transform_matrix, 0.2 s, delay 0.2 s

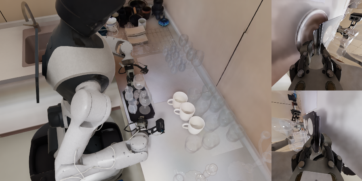R 235 -155 58, 32 82 -46, 1 -49 -87, 21. L 242 75 51, -3 -82 -58, 6 -58 82, 22. Camera 54 -662 1083, 16 56 -81, 96 -27 0
right matrix: 0.946 0.006 0.324 0.235 -0.279 -0.493 0.824 -0.155 0.165 -0.870 -0.465 0.058; gripper: 0.021
left matrix: 0.998 0.062 -0.028 0.242 0.013 -0.576 -0.818 0.075 -0.066 0.815 -0.575 0.051; gripper: 0.022

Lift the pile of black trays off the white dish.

right matrix: 0.937 -0.006 0.349 0.223 -0.306 -0.494 0.814 -0.210 0.168 -0.869 -0.465 0.058; gripper: 0.000
left matrix: 0.998 0.036 -0.052 0.237 -0.023 -0.570 -0.821 0.016 -0.059 0.821 -0.568 0.054; gripper: 0.000
